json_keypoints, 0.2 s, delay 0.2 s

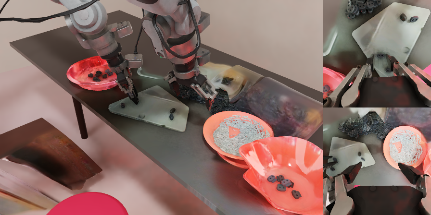R 637 -160 110, 32 11 -94, 31 -95 -1, 100. L 573 57 17, 30 -15 -94, -43 -91 0, 32. Camera 234 -652 573, 42 68 -61, 85 -53 0
{"right": {"points": [598.5, -173.1, 222.6, 618.1, -102.8, 110.0, 655.8, -216.8, 109.4]}, "left": {"points": [536.6, 74.6, 130.1, 562.1, 33.4, 17.2, 584.3, 80.7, 17.1]}}

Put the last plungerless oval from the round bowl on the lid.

{"right": {"points": [598.4, -173.0, 222.6, 618.0, -102.7, 109.9, 655.9, -216.9, 109.4]}, "left": {"points": [532.1, 109.6, 163.0, 554.9, 69.2, 50.2, 578.1, 106.0, 50.1]}}
